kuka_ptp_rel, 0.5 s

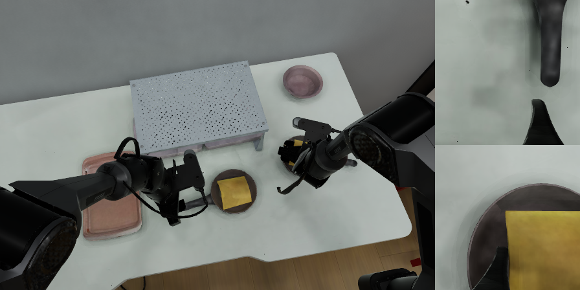R joints 19 136 -47 69 -31 -22, 362 -268 57, 46 -31 -83, -47 -88 6, 75. L joints -33 124 -61 -14 27 60, 288 80 108, 1 -21 -98, -99 -14 2, 43. Camera 63 28 859, 41 -8 -91, -19 -98 0

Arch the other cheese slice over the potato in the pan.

R: PTP_REL {A1 -0.10, A2 2.43, A3 -0.95, A4 -2.21, A5 -0.72, A6 2.51}
R: GRIP(70.1)
L: GRIP(43.1)
